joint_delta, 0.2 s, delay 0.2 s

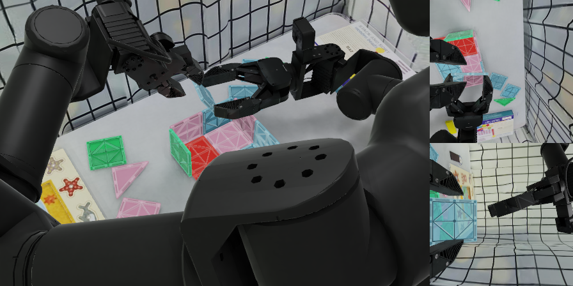R joints -19 -18 23 -63 -23 -19 62, 493 -9 152, 26 96 0, 96 -26 0, 74. L joints -63 42 -62 -92 137 52 47, 485 39 213, 21 -54 -81, -23 -84 50, 30. Camera -108 381 872, 53 -36 -77, -56 -83 0

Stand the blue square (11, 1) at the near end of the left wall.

R498501500501499498501490 L500500500500500500500499
